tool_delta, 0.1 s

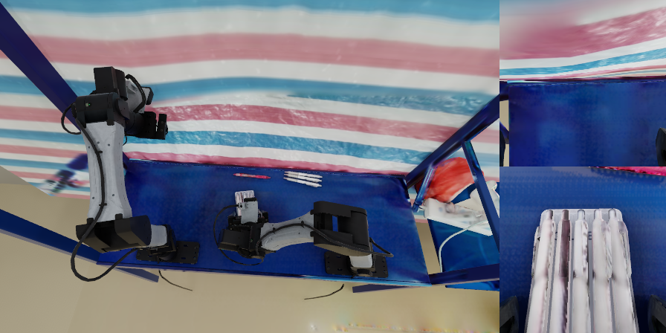R 6 910 307, -9 62 78, 99 0 12, 87. L -279 621 458, 5 88 47, 100 -1 -7, 98. Camera 924, 2 88 48, 100 -2 0

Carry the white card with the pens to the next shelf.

R478515512495495493486 L500500500
